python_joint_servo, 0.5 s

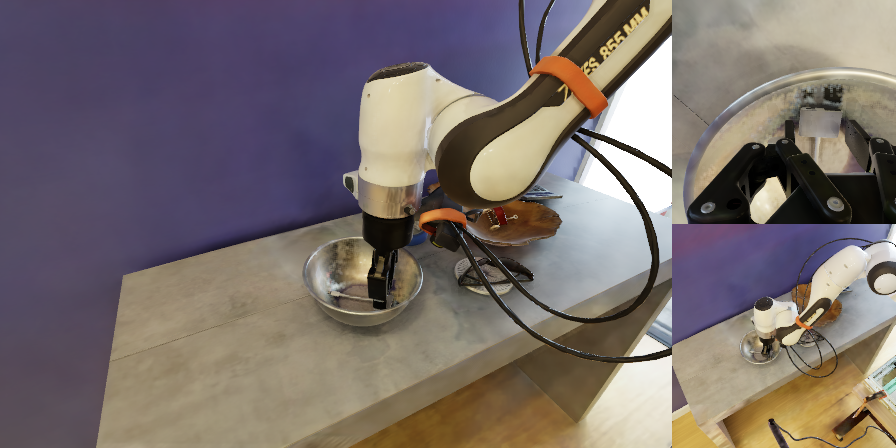R joints 34 48 13 -95 -17 142 16, 461 488 33, -1 0 -100, -67 74 0, 50. Camera 145 751 425, 74 -41 -53, -50 -87 -2
arm.servo_j([0.598, 0.838, 0.229, -1.663, -0.291, 2.471, 0.271])
arm.gripper.move(0.050)

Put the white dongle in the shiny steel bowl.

arm.servo_j([0.580, 0.682, 0.255, -1.739, -0.268, 2.400, 0.267])
arm.gripper.move(0.053)
